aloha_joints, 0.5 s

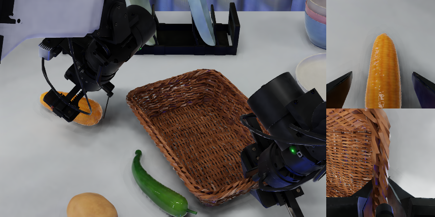R joints 39 73 35 -21 8 100, 245 -132 39, 45 22 -86, -78 -38 -50, 13. L joints -31 127 101 -57 -39 -93, 446 162 52, 39 49 -78, 87 -46 14, 75. Camera -226 2 552, 79 0 -62, -1 -100 0
[-0.533, 2.212, 1.771, -0.993, -0.675, -1.619, 0.89, 0.681, 1.280, 0.617, -0.368, 0.132, 1.751, 0.15]

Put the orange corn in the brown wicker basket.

[-0.509, 2.238, 1.717, -0.874, -0.666, -1.576, 0.40, 0.681, 1.280, 0.617, -0.368, 0.132, 1.751, 0.00]
